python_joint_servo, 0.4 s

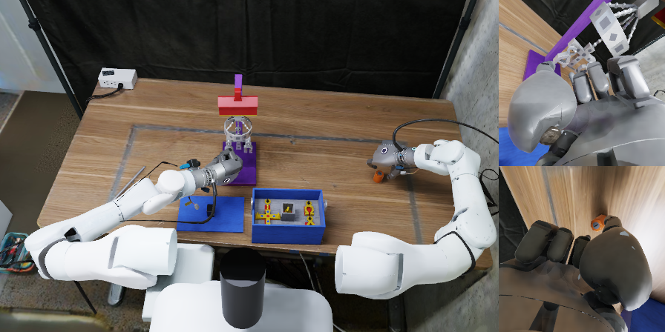R joints -19 -64 -37 -68 -82 57 -14, 576 -400 70, 13 -12 -98, -68 -74 0, 44, tips 7 -133 240, 12 -191 244, 17 -136 140, 37 -141 133, 51 -143 120. L joints 48 65 38 -122 140 -11 11, 533 127 143, 97 5 -24, 4 -100 -3, 36, tips -39 141 238, -37 185 239, -8 145 143, 13 145 141, 30 153 122. Camera -339 -14 1292, 59 5 -81, 9 -100 1
right.servo_j([-0.327, -1.119, -0.639, -1.196, -1.431, 0.988, -0.250])
right.gripper.move(0.044)
right.move_thumb(0.007, -0.133, 0.240)
right.move_index(0.012, -0.191, 0.244)
right.move_middle(0.017, -0.136, 0.140)
right.move_ring(0.037, -0.141, 0.133)
right.move_little(0.051, -0.143, 0.120)
left.servo_j([0.835, 1.139, 0.665, -2.134, 2.452, -0.199, 0.184])
left.gripper.move(0.036)
left.move_thumb(-0.039, 0.141, 0.238)
left.move_index(-0.037, 0.185, 0.239)
left.move_middle(-0.008, 0.145, 0.143)
left.move_ring(0.013, 0.145, 0.141)
left.move_little(0.030, 0.153, 0.122)

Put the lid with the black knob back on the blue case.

right.gripper.move(0.046)
right.move_thumb(0.008, -0.133, 0.240)
right.move_index(0.012, -0.190, 0.244)
left.servo_j([0.866, 1.176, 0.649, -2.178, 2.438, -0.191, 0.157])
left.gripper.move(0.039)
left.move_thumb(-0.038, 0.141, 0.238)
